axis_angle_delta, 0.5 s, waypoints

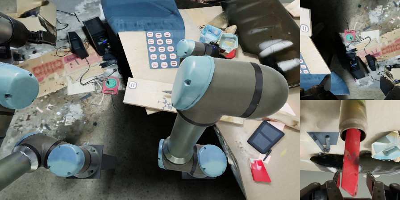R 507 -430 183, 28 -82 -51, 95 32 0, 52. L 378 339 424, 47 1 -88, -1 100 1, 88. Camera -17 -35 898, 36 -1 -93, 0 -100 1

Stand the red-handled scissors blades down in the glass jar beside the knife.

right position: -1.1 3.0 2.6; rotation: -0.21 -0.98 0.06 0.2; gripper: 5.2
